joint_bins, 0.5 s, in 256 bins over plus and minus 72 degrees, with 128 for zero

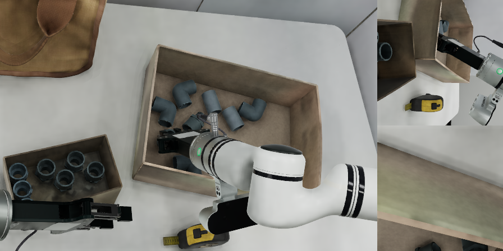R joints 57 103 -150 -77 -152 -60 75, 431 -71 48, 50 9 -86, -17 99 0, 20. L joints -14 -100 95 70 73 84 -172, 268 68 189, 0 -93 -37, -1 -37 93, 38. Camera 127 190 855, 35 -32 -88, -13 -95 29

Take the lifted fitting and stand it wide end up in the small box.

128 123 130 119 131 122 130 0 128 128 128 128 128 128 128 159
